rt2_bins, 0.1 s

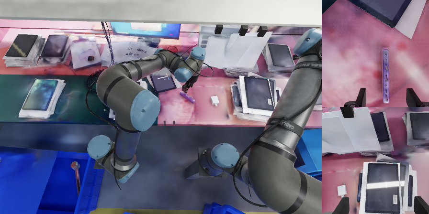R 358 -571 1284, 50 -1 -86, -2 -100 0, 88. L 436 -149 891, 0 0 -100, 80 -60 0, 58. Camera -178 13 1790, 46 1 -89, 6 -100 2

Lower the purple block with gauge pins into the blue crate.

0 128 128 128 128 128 128 0 128 127 122 128 128 128 86
